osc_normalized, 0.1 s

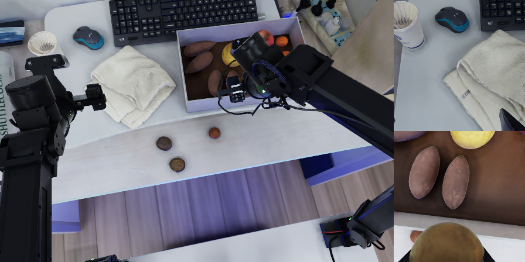R 365 -85 179, 40 6 -91, 8 -100 -3, 47. L 407 308 217, 75 -3 -67, -3 -100 0, 87. Camera 73 93 821, 31 -6 -95, -18 -98 1

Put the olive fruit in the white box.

[0.086, -0.080, -0.067, 0.025, 0.118, -0.041, 0.04, 0.000, 0.000, 0.000, 0.000, 0.000, 0.000, -0.99]
